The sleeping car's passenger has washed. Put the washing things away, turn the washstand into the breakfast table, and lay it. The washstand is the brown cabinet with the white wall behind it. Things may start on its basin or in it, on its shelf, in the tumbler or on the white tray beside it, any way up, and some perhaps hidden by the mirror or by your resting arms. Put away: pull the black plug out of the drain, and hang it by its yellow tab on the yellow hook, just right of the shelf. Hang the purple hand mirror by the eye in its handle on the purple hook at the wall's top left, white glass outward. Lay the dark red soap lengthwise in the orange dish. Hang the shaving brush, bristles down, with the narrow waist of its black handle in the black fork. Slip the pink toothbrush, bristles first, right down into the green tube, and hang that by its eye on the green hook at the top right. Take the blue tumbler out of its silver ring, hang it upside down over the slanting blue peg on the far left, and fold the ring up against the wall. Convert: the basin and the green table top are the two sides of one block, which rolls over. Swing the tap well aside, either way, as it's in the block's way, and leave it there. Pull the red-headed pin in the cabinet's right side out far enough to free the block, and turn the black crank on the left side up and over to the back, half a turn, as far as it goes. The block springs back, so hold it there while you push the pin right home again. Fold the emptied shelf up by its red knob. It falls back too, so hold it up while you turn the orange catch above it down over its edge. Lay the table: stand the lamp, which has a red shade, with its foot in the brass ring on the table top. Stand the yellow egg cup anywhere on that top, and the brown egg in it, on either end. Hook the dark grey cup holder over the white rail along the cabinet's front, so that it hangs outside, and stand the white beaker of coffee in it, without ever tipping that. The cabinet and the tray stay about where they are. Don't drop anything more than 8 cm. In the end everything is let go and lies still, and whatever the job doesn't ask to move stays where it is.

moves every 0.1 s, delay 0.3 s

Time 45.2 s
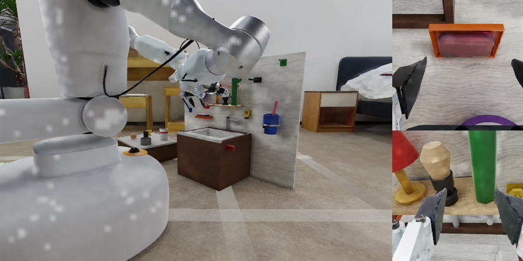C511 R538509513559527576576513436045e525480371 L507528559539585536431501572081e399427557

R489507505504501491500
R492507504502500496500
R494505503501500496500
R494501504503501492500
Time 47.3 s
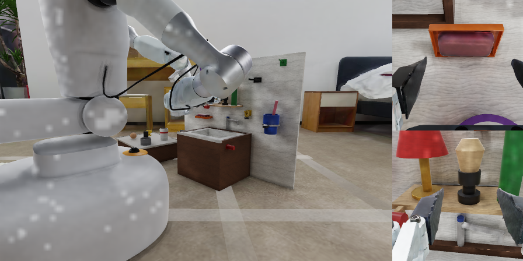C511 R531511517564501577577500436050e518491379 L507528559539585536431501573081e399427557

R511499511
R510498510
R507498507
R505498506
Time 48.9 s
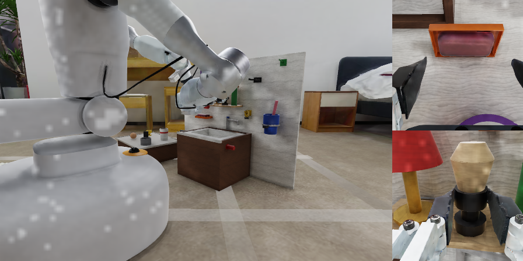C511 R540511528564500577577500436030e519492386 L507528559539585536431501573081e399427557

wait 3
R500488499
R500476497499500499490
R499476486497499491490
R497486475495498484490
R497499470492498482490
R497500472492498483490
R500498477493498483490e502491477
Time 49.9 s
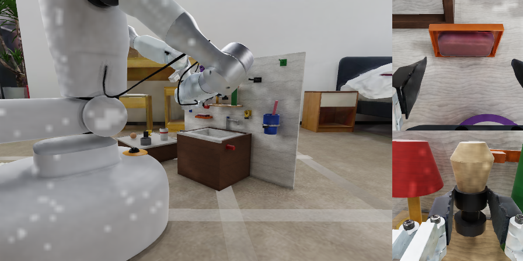C511 R539504525563497577577491437030e521489383 L507528559539585536431501573081e399427557

R502497481493499482490e502492481
R504500484493500482490
R504500488493500482490
R507499491493500482490
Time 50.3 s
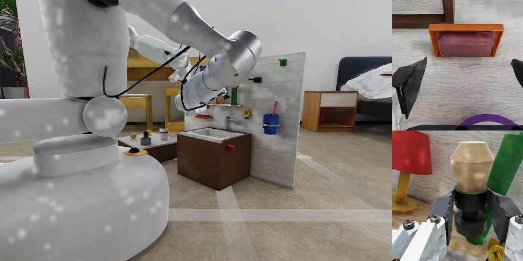C511 R538502515558487580572462442030e523484374 L507528559539585536431501573081e399427557

R508498493493500482490
R509498493493501482490
R509498494493501482490
R509498495493500481490
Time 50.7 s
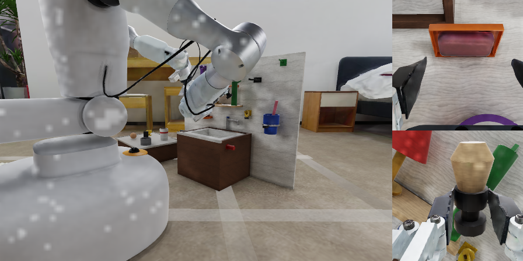C511 R539502511554481582561442446030e524481371 L507528559539585536431501573081e399427557

R510498495493500481490
R510499494493501482490e502494493
R509498495493501482490e501494493
R510498494494501482490
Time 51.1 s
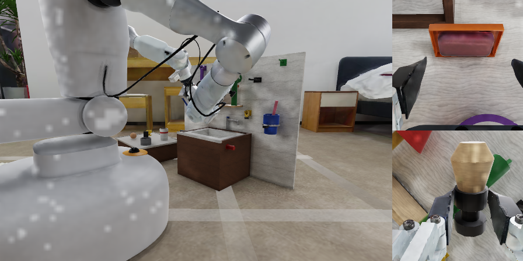C511 R542501510547474584540421453030e527477369 L507528559539585536431501573081e399427557

R510498494494501481490
R510499494493501481490
R510498495493500482490
R510497495493500482490
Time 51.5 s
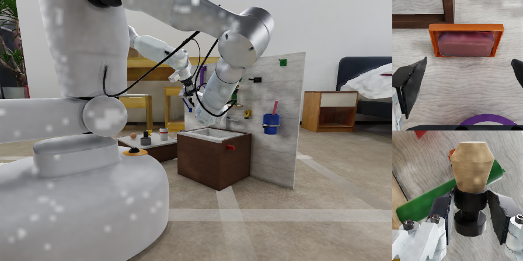C511 R544500508541470586520411460030e528474368 L507528559539585536431501573081e399427557

R510497494493501481490
R509498494493501481490
R509498495493501482490
R510497495494501482490
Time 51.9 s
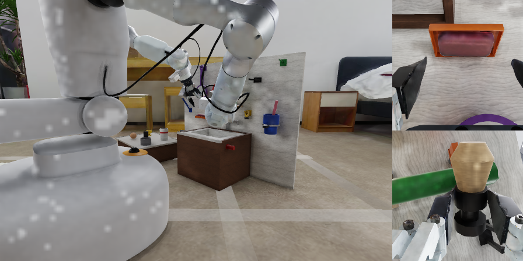C511 R547498507532469590492405470030e530469366 L507528559539585536431501573081e399427557

R510497495494500482490e501492492
R510498494493500481490e500492491
R512496493494502481490
R511496494494502482490
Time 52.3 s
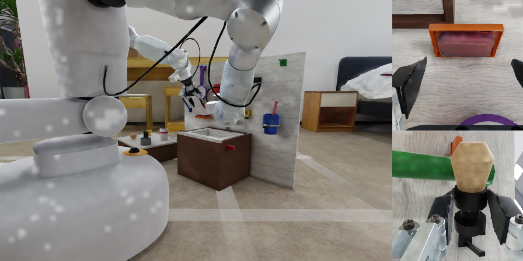C511 R548498505522470593467408478030e532464365 L507528559539585536431501573081e399427557

R509497495494500482490
R510497494494500482490
R511497494493501481490
R510496494493501481490e498492489
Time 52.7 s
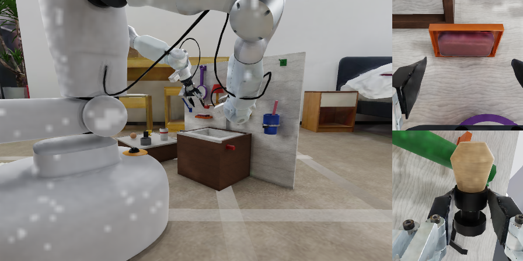C511 R551497504516472595446417485030e532461362 L507528559539585536431501573081e399427557

R510495494494501482490e497495488
R512495494495502483490
R510496495494501482490
R510495495494500481490
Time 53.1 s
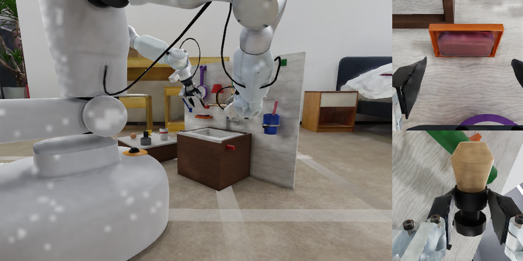C511 R554496502508479597423436493030e533456360 L507528559539585536431501573081e399427557

R511495494494501482490e497494489
R510496494494501482490e495497487
R509495494495501482490
R506496496497501490490
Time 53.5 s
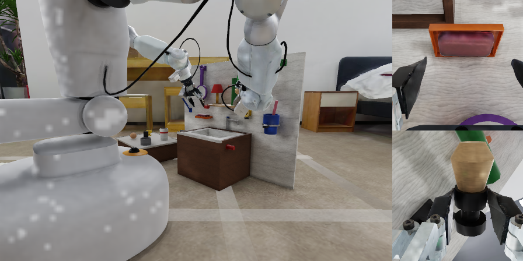C511 R556495501504487599409459498030e533452357 L507528559539585536431501573081e399427557

R506495496497500490490
R505497496494500485490
R506496497496501490490e495501491
R505495497497500490490e494503490
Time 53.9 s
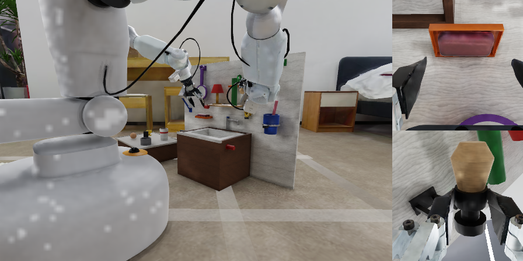C511 R558494499501492600403478500030e531451354 L507528559539585536431501573081e399427557

R506497495496500485490
R507496496497501490490
R503495498499501497490
R499498499
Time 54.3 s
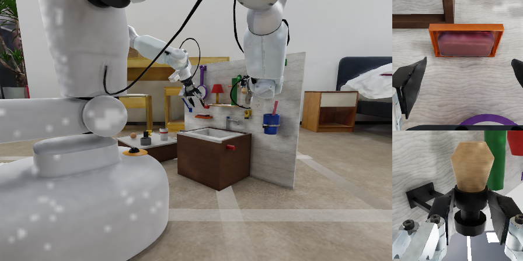C511 R560494498501499600400497501030e531450351 L507528559539585536431501573081e399427557

hold
hold
hold
hold
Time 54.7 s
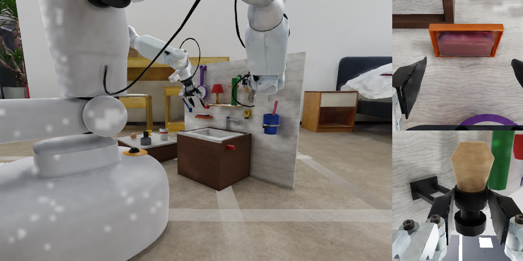C511 R561493498502500600400500502030e530449351 L507528559539585536431501573081e399427557

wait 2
R502500502
R504500504
R505500505
R504499505
R504498505e499509503
R504498506e499510502
R504500505
R504501505
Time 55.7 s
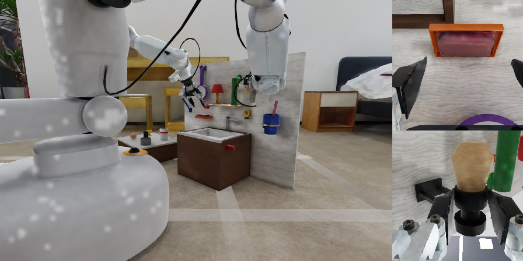C511 R563493499502500600400500502030e531449351 L507528559539585536431501573081e399427557

R504500505
R505500506
R505499507
R504498505e499509503
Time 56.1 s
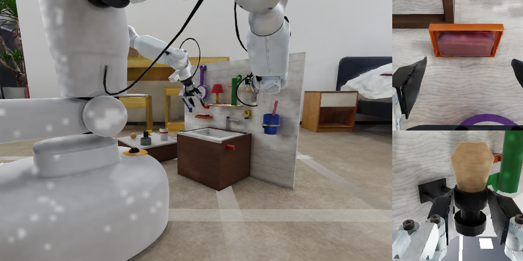C511 R565493501502500600400500502030e531452353 L507528559539585536431501573081e399427557

R504498505e499510503
R505500505
R505500507
R503500505
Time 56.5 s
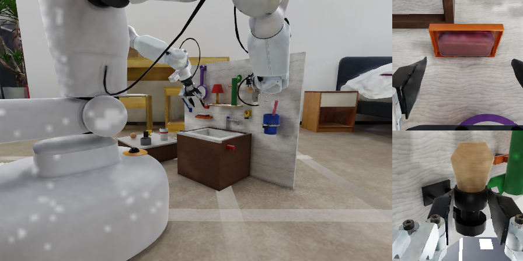C511 R566492502502500600400500502030e531453354 L507528559539585536431501573081e399427557

R503499505
R505499506
R506498507
R504498505e499508504
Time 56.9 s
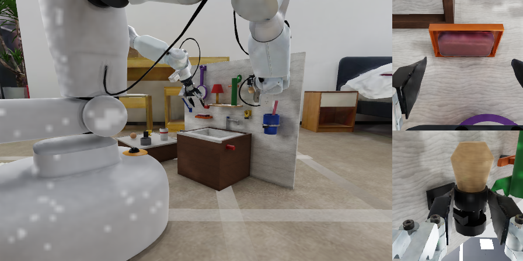C511 R568493504502500600400500502030e531455355 L507528559539585536431501573081e399427557

R504498505e499509503
R504500505
R505500506
R503500505
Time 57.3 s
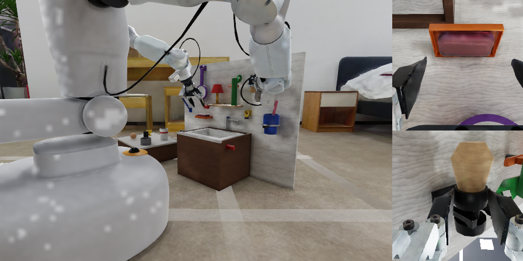C511 R570492506502500600400500502030e532456357 L507528559539585536431501573081e399427557

R501500503
R500499502
hold
hold
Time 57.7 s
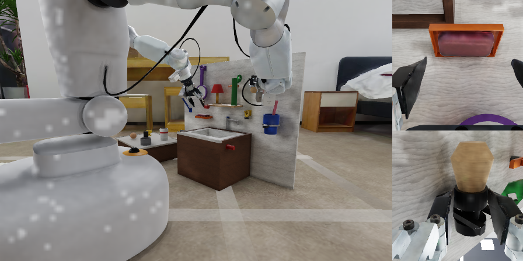C511 R571493507502500600400500502030e532458358 L507528559539585536431501573081e399427557

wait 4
R500501500 L501498495494495498500
R500503500 L502496489488490495500
R500502500500500500514 L504494489486488493500
R500502500500500500514 L504495489486488493500
R499501486500500500512 L504495489486488494500
R499501472500500500505 L504496489486488494500
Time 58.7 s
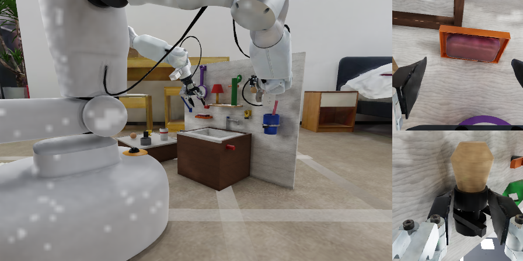C511 R571493507502500600400500502031e532458358 L507527555540587529425512565081e397428557

R499503463499499500500 L504495490486488493500
R497503463498498500500e488495473 L503495490485488493500
R487504485494493499500e494497487 L504495489485488494500
R479505505490488498500 L504495488486489494500
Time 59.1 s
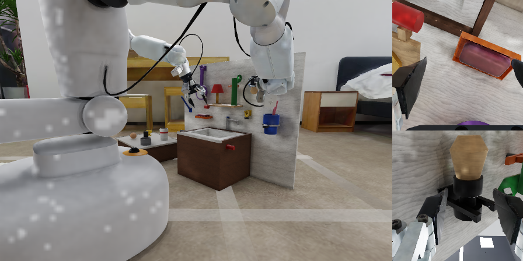C511 R570493499500500600400500500043e530456354 L509524550545588517417534544081e392431558

R475500517490485498500 L504495488486489493500e486515500
R476500520490485498500 L503496488486488493500e485516499
R476502521489485498496 L503496487486488494500
R476502521489485497500 L503495487486488494500
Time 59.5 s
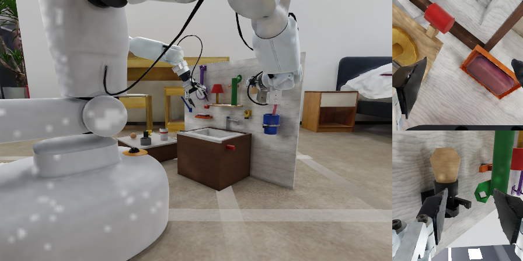C511 R564495497488510599401501487043e529455352 L511522545550586508415547523081e388434558

R487500513494491498500 L503495488485488494500
R497499505 L503495487485489494500
R502504499 L503495488486488493500
R501503499 L503496488486488494500
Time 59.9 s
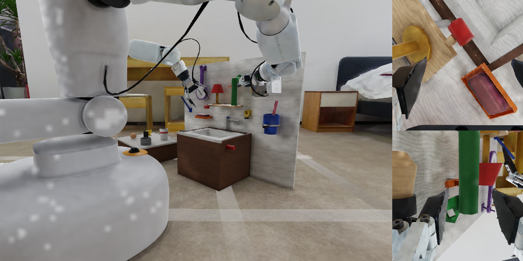C511 R554496505468524592406500467040e534453360 L512520540557582499418557497081e382439557

R500502500 L502496487486489494500
L503495488486489494500
L502496487486488494500
L503496487486488494500e488516496
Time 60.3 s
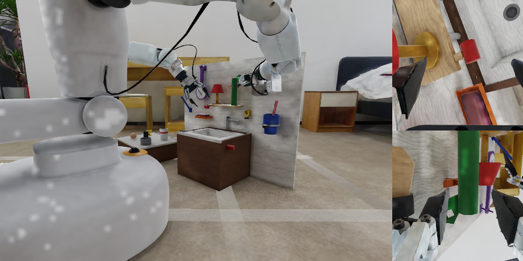C511 R554496505467525591406500466040e534453362 L514517535567574493428561467081e376443556

L502496486485489494500e488517495
L503495487485489494500
L501497493492493496500
L500498493493494497500
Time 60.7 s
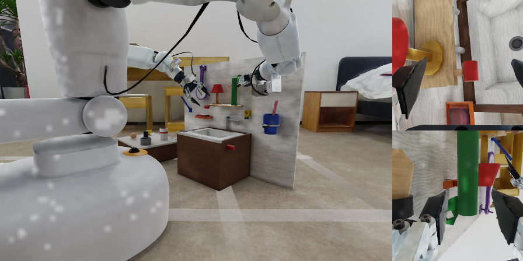C511 R554496505467525591406500466040e534453362 L515515530574567490440559446081e372448555

L502497492491493496500
L501498491491493496500
L500499495495496498500
L500499495496497499500
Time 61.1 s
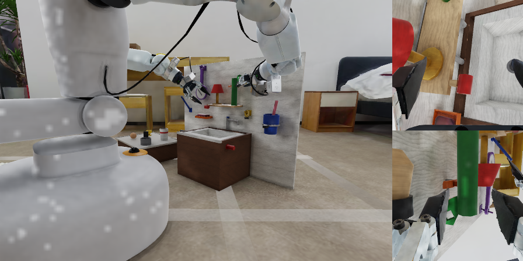C511 R554496505467526591406500466040e534453362 L516513527579560490451553431081e369451554

L502498495493494497500
L501499493492494497500
L500499493493495498500
L501498496497497498500
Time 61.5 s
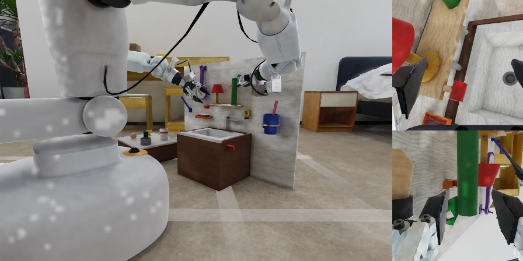C511 R554496505467526591406500466040e534453362 L517512525583555491460547422081e368453553

L500500498
hold
hold
hold
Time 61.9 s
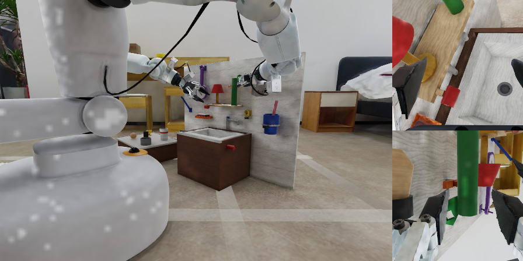C511 R554496505467526591406500466040e534453361 L517512523584553492465544417081e367455552

R497499499505507501500
R495497498510513502500
R489500493511513503508
R490499494510512502508
R491499496507508502506
R492499496507508502507
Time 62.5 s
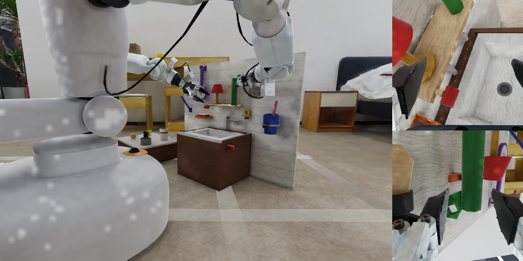C511 R554495506479516596402502478040e532454357 L517512523584553492465544417081e367455552

R495497496509511502506
R492500496507508502500
R493501497503503502500
R499501498
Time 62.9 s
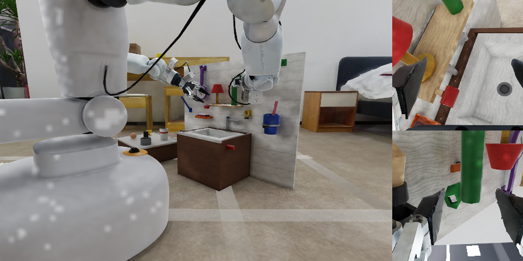C511 R552494505494504600400501494049e529457352 L517512523585553492465544417081e367455552

R502500498
R502500498
R502500498
R502500498
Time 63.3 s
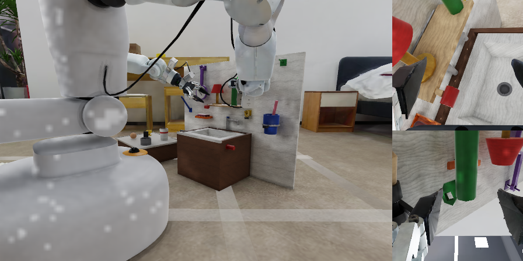C511 R549494504498499600400500498052e528458350 L517512523585553492465544417081e367455552

R502500498
hold
hold
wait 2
R499500512500505500500
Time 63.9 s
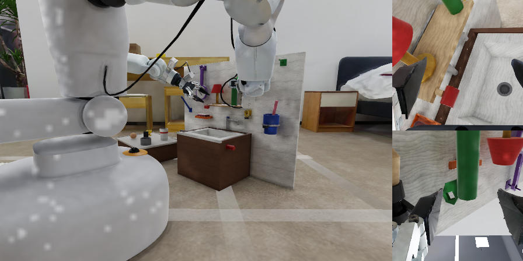C511 R550494503499499600400500499052e528459351 L517512523585553492465544417081e367455552

R498500521500509500500
R488499523500506500500
R490499520
R494500517500501500500
R498500515
R498500511500501500500
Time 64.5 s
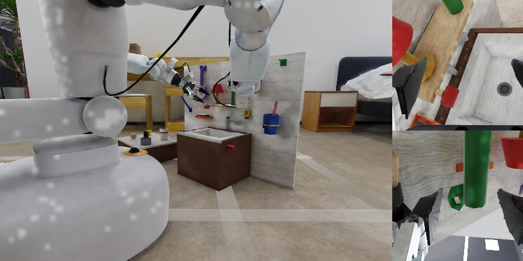C511 R550494510509500600400500509052e528461354 L517512523585553492465544417081e367455552

R499500509
R498500509
R499499509e500508506
R500499509e499508506
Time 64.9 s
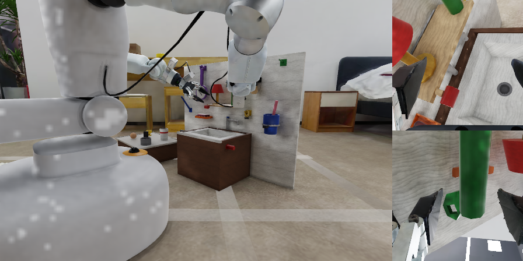C511 R550494514511499599401500511052e529463357 L517512523585553492465544417081e367455552

R499500509
R498501506500499500460
R498501503500499500460
R499500502500500500470
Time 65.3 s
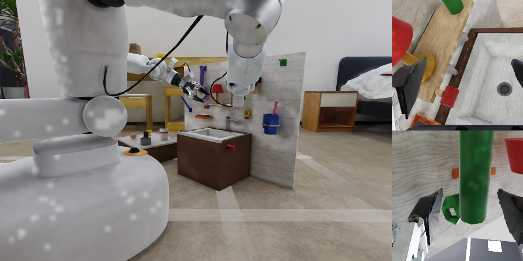C511 R551494517511499599401500511052e529464359 L517512523585553492465544417081e367455552

R499499502500500500485
R498499502500500500485
R498499502500500500485
R498500502
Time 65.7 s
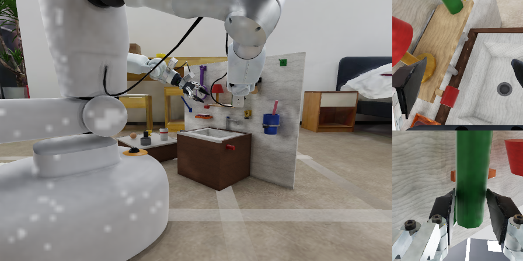C511 R551494518511499599401500511028e529465360 L517512523585553492465544417081e367455552

R498500501
hold
hold
hold
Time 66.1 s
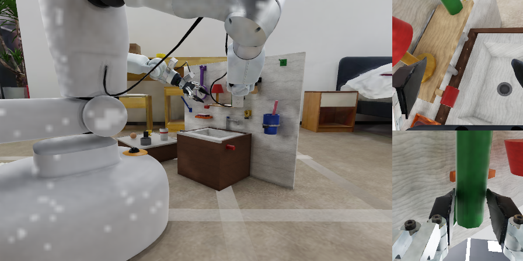C511 R550494518511499599401500511028e529465360 L517512523585553492465544417081e367455552

hold
R500488498 L510500491500500500495
R500476497 L521500482500500500495
R505477483 L527499475499501500492
R507487471 L527499478500500500494
R509497464 L526499480500500500492
